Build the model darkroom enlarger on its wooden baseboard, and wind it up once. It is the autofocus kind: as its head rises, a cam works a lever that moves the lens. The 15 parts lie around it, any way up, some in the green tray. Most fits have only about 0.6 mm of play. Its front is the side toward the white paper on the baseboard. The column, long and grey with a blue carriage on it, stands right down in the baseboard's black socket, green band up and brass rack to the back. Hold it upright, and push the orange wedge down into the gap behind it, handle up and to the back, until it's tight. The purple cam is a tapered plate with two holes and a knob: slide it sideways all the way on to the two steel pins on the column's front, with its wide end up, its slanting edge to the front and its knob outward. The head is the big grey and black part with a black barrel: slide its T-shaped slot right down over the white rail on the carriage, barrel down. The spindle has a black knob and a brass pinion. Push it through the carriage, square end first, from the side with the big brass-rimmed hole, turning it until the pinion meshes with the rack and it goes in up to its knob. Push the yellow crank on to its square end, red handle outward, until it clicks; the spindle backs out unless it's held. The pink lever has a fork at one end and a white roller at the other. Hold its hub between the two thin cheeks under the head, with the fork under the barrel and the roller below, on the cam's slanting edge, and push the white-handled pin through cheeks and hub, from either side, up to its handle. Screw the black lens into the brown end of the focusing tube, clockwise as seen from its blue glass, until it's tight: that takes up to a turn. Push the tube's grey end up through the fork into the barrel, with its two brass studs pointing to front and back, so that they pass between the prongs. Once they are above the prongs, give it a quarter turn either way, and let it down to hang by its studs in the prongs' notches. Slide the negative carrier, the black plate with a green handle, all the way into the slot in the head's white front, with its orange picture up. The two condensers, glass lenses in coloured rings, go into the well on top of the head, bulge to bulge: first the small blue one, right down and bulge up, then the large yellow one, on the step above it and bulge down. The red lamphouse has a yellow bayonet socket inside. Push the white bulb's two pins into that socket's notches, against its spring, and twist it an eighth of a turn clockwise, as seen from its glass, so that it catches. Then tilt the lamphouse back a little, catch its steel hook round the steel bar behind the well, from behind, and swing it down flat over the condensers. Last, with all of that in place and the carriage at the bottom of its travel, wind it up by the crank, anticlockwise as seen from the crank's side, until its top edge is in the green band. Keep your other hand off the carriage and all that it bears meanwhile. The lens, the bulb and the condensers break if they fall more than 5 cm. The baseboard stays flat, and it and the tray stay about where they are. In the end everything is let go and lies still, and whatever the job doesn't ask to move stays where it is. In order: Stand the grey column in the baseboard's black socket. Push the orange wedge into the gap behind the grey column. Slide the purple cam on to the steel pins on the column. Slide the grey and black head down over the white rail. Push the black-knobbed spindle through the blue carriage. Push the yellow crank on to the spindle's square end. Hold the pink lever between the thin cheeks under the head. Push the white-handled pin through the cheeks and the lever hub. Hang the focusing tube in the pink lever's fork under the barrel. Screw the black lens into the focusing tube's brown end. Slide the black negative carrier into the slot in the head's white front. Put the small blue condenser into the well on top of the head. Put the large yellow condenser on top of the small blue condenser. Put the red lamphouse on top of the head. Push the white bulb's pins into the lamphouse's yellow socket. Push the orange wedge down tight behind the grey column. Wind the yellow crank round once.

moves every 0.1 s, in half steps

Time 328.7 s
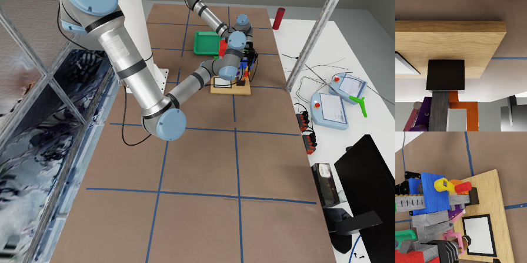C555 R548685494510583555483556419040 L586719535497534406600498496034

L503498506
L503498506
hold
hold
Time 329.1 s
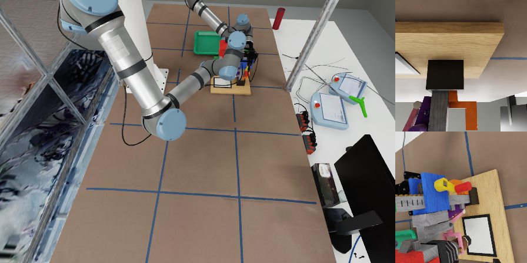C555 R548685494510583555483556419040 L586719536497534406600498496034

hold
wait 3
R503494506 L499502494
R505488510496500498500 L499504490
R515470523489500495506 L500508480
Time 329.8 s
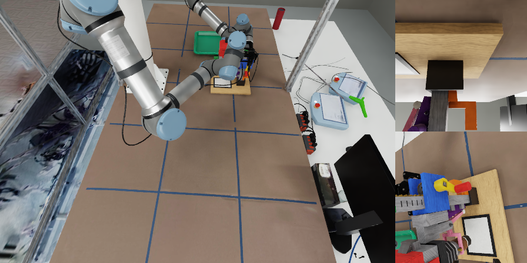C555 R548684495510583555483555419040 L586719536497534406600498496034

R522454536481500490506 L499512468
R536432556470498485509 L497516458
R546418573460498480509 L497518452498502502500
R556412589449498477509 L499520450498502502496
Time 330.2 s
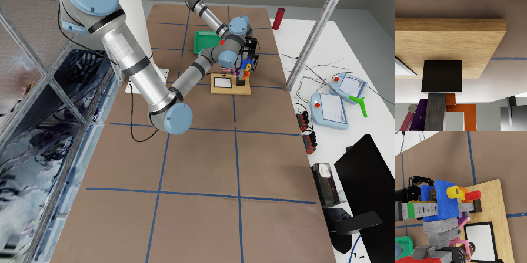C555 R553678500514588545486547413047 L587721532497534406600498496034

R563410600443496474506 L498520448
R570420607436496471500 L498520448
R575430613432496469500 L496520448
R572450609434496471500 L497516456
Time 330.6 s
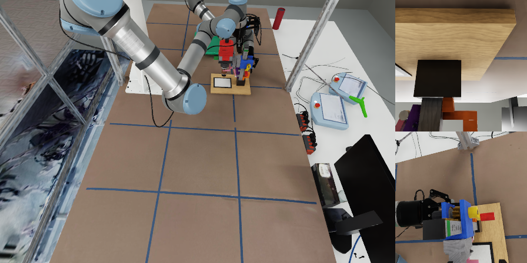C555 R561669513525594522491525404052 L587723527496533406600499495030

R566464604439496472500 L496514464
R551478583451496477500 L497510474
R539490566462496482500 L496506482
R525494544475498489500 L497504488
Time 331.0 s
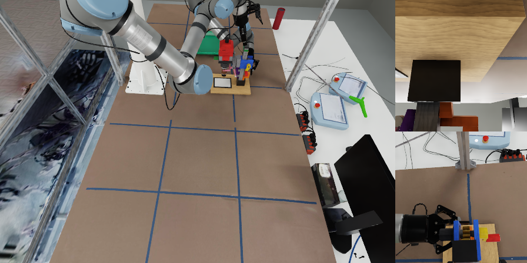C555 R568666523534594502494504400052 L587724524496533406600499495030

R515498529485498494500 L497502490
R508498517492500497500 L497502492
R503498510 L495500494
R501498506 L495500494
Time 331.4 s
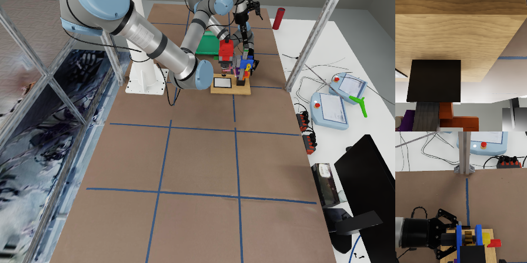C555 R570666525536593497494500400052 L587725523496533406600499495030

R500498504 L498500496
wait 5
R502506500
R504510500
R508524499
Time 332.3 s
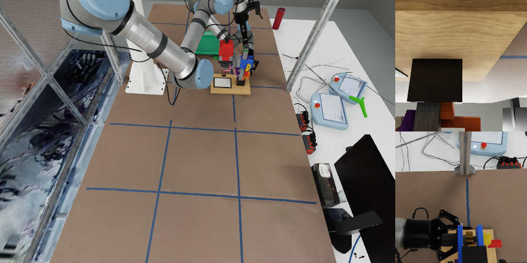C555 R570666526536593497494499400052 L586724523496533406600499495030

R514536498
R518548496
R519556494
R517550494
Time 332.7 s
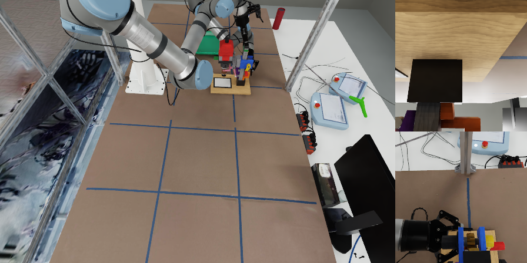C555 R572670526536593497494499400052 L586725523496533406600499495030

R515544494
R510530495
R506520495
R504514496
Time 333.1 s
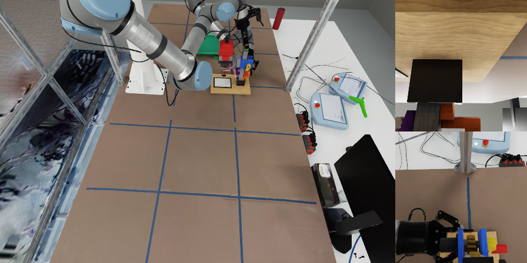C555 R573674526536593497494499400052 L586725523496533406600499495030

R502508496
R502506496500500500460
R502506496500500500460
R500504498500500500460
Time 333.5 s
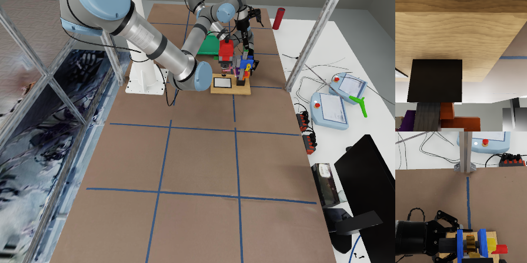C555 R573675526536593497494499400047 L586725523496533406600499495030

hold
R500500500500500500460
R500500500500500500466
R500500500500500500465
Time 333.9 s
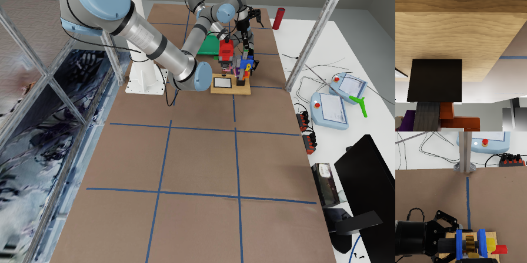C555 R574675526536593497494499400035 L586725523496533406600499495030

R500500500500500500465
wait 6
R504500500500500502490
R506500499
R508500497502500504490
R510500497501500506490
R508500497
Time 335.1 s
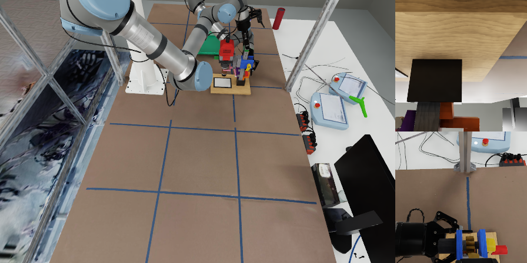C555 R575675525536593498494500400035 L586725523496533406600499495030

R508498497
R504498500
hold
hold
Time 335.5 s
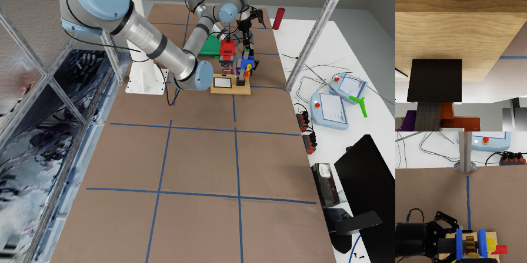C555 R575675525534594498494500400035 L586725523496533406600499495030

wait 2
L500502500
hold
L500506500
L500508500
L500510500
L498512498
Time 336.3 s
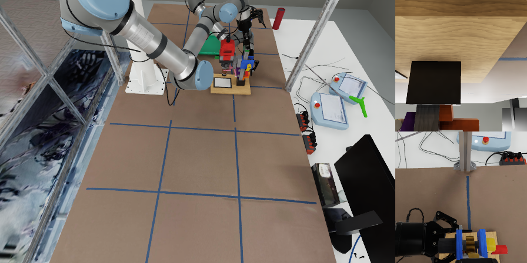C555 R575675525534594498494500400035 L587725523496533406600499495030

L498514498
L496514496
L496512498
L496514498
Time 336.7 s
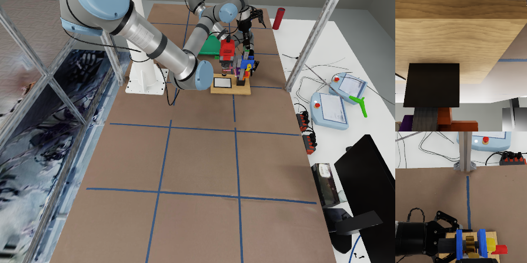C555 R575675525534594498494500400035 L587726523496533406600499495030

L494512501
L494512501
L494512503
L494512503
L494512503
L494510503
L494510503
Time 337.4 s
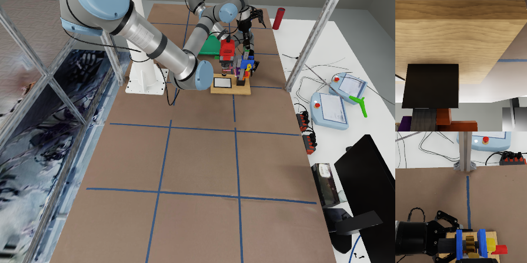C555 R575675525534594498494500400035 L587726523496532405600498495030

L494510503
L494510503
L494510503
L494510503
L494510503
L494510503
L494510503
L494510503
L494510505
L496510504
L497510506
L497510508
L499512508
L499512508
L499512506
L499514506
L499514506
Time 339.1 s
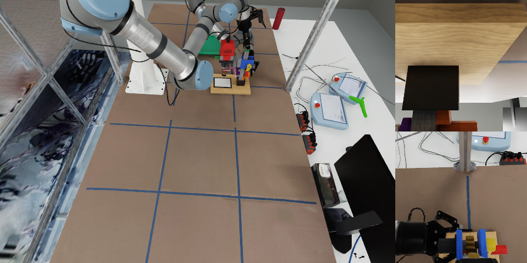C555 R575675525534594498494500400035 L587726523496532405600499495031

L499514506
L499512506
L497512506
L497512506
L497512506
L497512506
L497512506
L497512506
L497512506
L497512506
L497512508
L497512508
L497512508
L497512506
L497512508
L497512508
L497514508
L497514510
L497516510
L497516510
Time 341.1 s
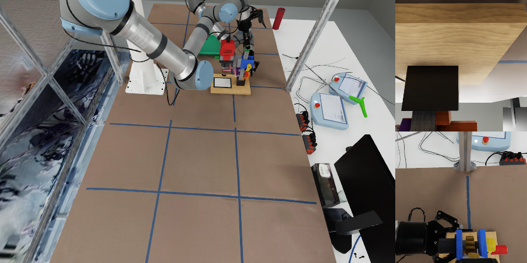C555 R575675525534594498494500400035 L587726523495532405600498495031

L497518510
L497520510
L497520510
L497520510
L497520510
L497520510
L497520510
L497520510
L497518510
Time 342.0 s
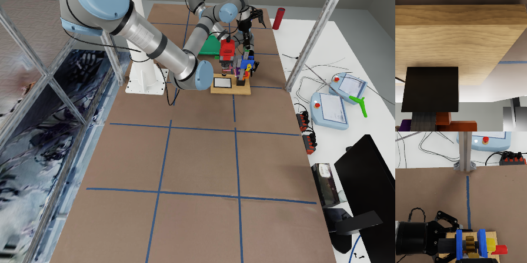C555 R575675525534594498494500400035 L587727523496532405600498495031

L497518510
L497518510
L497518510
L497516510
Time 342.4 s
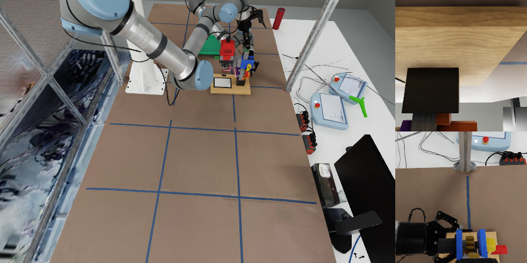C555 R575675525534594498494500400035 L587727523495532405600498495031

L497516510
L497516510
L497516510
L497516510
L497516510
L497516510
L497516510
L497516510
L497516510
L497516510
L497518510
L497518510
L497520510
L497520512
L497520512
L497520512
L497520512
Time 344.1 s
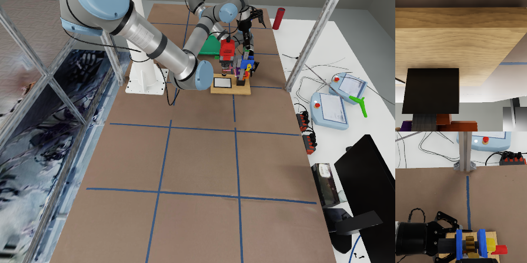C555 R575675525534594498494500400035 L587727523496532405600498495030

L497520512
L497520512
L497520512
L497520510
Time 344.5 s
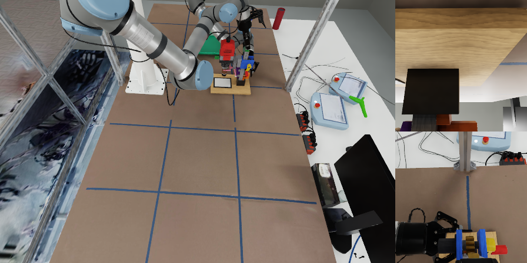C555 R575675525534594498494500400035 L587727523496532405600498495031

L497520510
L497520510
L497520510
L497520510
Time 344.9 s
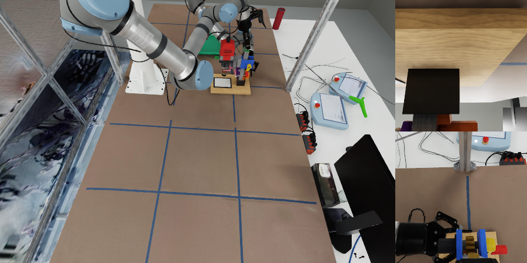C555 R575675525534594498494500400035 L587727523496532405600498495030

L497520510
L497520510
L497520510
L497520510
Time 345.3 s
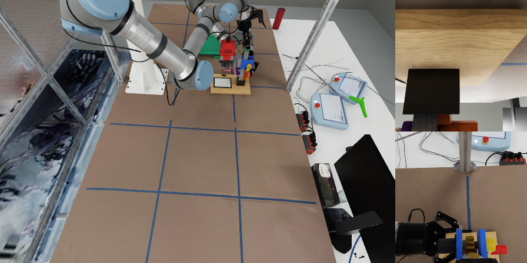C555 R575675525534594498494500400035 L587727523496532405600498495031

L499520510
L497520510
L497520510
L497520510
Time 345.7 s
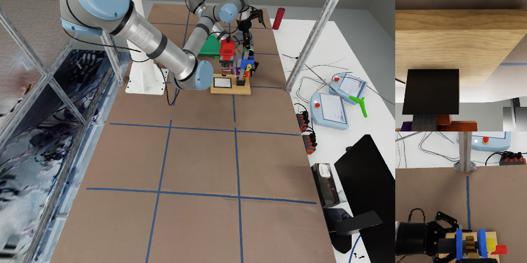C555 R575675525534594498494500400035 L587727523496532405600498495031

L497518510
L499520510
L499520508
L497518508
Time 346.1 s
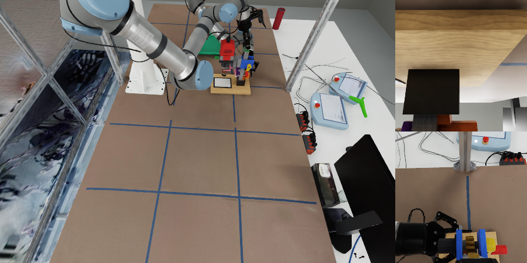C555 R575675525534594498494500400035 L587727523496532405600498495030

L497520508
L497520508
L497518508
L499520508
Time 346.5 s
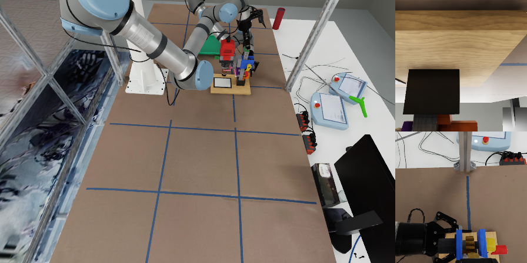C555 R575675525534594498494500400035 L587727523496532405600498495031

L499520508
L497518508
L499520508
L497520508
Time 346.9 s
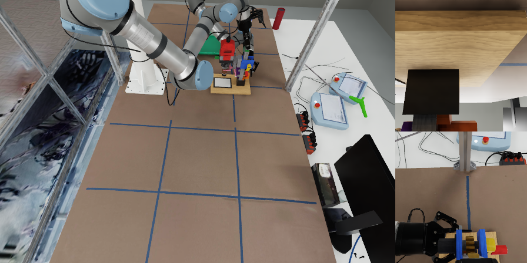C555 R575675525534594498494500400035 L587727523496532405600498495031

L497518508
L499520508
L499520508
L497518508
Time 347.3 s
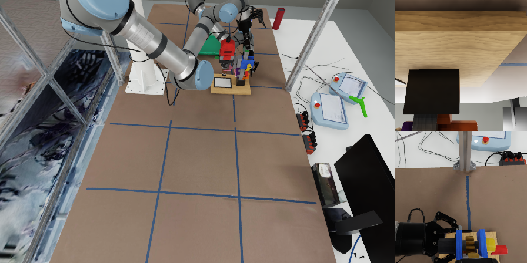C555 R575675525534594498494500400035 L587727523496532405600498495030

L499520508
L499520506
L497518508
L499520506
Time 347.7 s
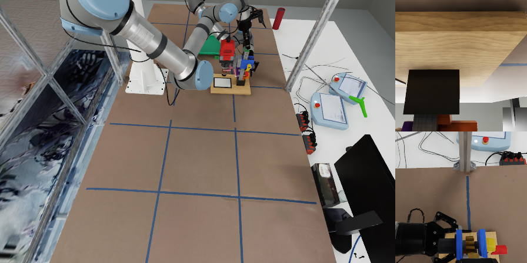C555 R575675525534594498494500400035 L587727523496532405600498495031

L499518506
L497518506
L499520506
L499518506
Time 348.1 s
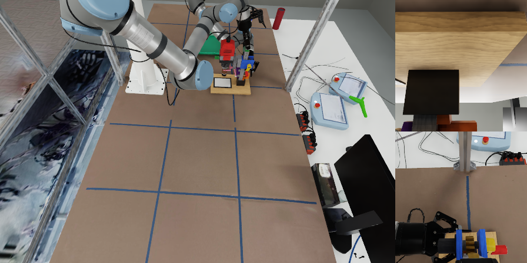C555 R575675525534594498494500400035 L587727523496532405600498495031

L497518506
L499520506
L499518506
L497518506
